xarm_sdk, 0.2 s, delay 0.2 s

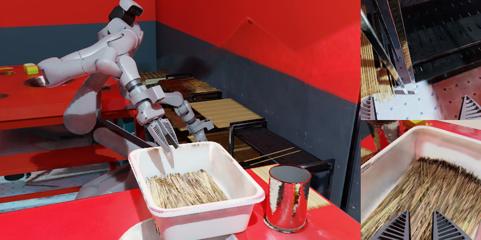R 193 -649 194, 51 -48 -72, -69 -72 0, 31. L 442 243 -248, 52 2 -85, 2 -100 -2, 119. Base. Head -29 39. Camera 182 -2006 786, 3 94 -34, 100 -3 0
right.set_servo_cartesian([193.3, -649.2, 194.1, -179.8, -44.2, -43.8])
right.set_gripper_position(217)
left.set_servo_cartesian([441.9, 243.5, -247.7, -178.9, -31.3, 0.6])
left.set_gripper_position(840)
base.move(0.0, 0.0, 0.0)
head.move(-28.7, 38.7)

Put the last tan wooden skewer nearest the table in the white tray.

right.set_servo_cartesian([192.2, -649.0, 195.6, -179.8, -44.2, -43.8])
right.set_gripper_position(228)
left.set_servo_cartesian([442.0, 243.4, -247.6, -178.9, -31.4, 0.6])
base.move(-0.1, 0.0, 0.0)
